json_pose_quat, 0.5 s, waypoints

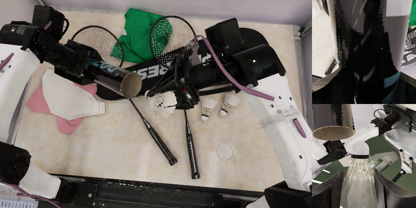R 287 13 313, -21 87 -45, -42 -49 -76, 44. L 398 227 179, 21 -23 -95, 92 -29 27, 62. Camera 149 3 776, 25 3 -97, 10 -99 -1
{"right": {"position": [0.287, 0.013, 0.313], "rotation": [0.485, -0.841, 0.134, 0.201], "gripper": 0.044}, "left": {"position": [0.398, 0.227, 0.179], "rotation": [0.158, 0.802, 0.576, 0.018], "gripper": 0.062}}

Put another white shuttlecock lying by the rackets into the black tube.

{"right": {"position": [0.286, 0.025, 0.331], "rotation": [0.521, -0.826, 0.088, 0.194], "gripper": 0.039}, "left": {"rotation": [0.158, 0.800, 0.578, 0.019], "gripper": 0.020}}
